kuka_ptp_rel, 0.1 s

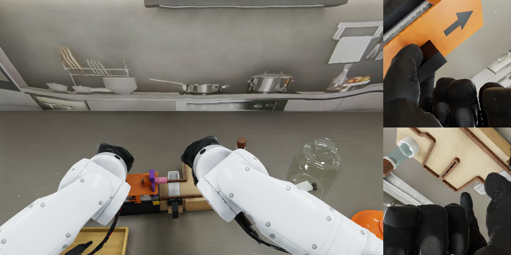R joints -55 -64 32 -100 -76 17 49, 491 -27 142, -1 9 -100, -100 -10 0, 27, tips -20 -132 176, -22 -176 176, -13 -137 112, 2 -131 102, 13 -132 90. L joints 69 -60 -47 -100 90 18 -56, 498 170 101, 0 -1 -100, 99 14 0, 12, tips 7 134 181, 3 165 177, 2 139 117, 13 138 107, 27 128 86. Camera 73 -8 682, 73 0 -68, 1 -100 1

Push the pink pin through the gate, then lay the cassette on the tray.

R: PTP_REL {A1 0.18, A2 1.90, A3 0.56, A4 -2.28, A5 0.58, A6 -0.71, A7 1.56}
R: GRIP(36.4)
L: PTP_REL {A1 -0.12, A2 0.25, A3 -0.14, A4 -0.83, A5 -0.07, A6 -0.15, A7 -0.77}
L: GRIP(0.0)
